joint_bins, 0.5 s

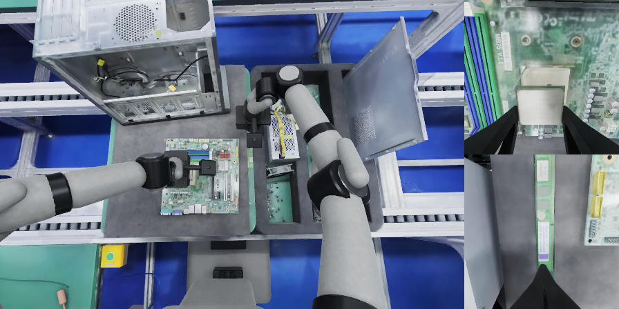R joints -56 12 -47 -44 -40 -73 -79, 516 -96 31, -21 0 -98, 1 100 -1, 0. L joints -90 38 -108 -108 44 42 -26, 373 118 49, 0 -2 -100, -100 -1 0, 39. Torso joints 671. Base. Camera 260 -39 770, 23 1 -97, -1 -100 -1

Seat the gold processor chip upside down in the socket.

128 128 128 128 128 128 128 0 132 125 126 130 126 130 131 99 128 128 128 128
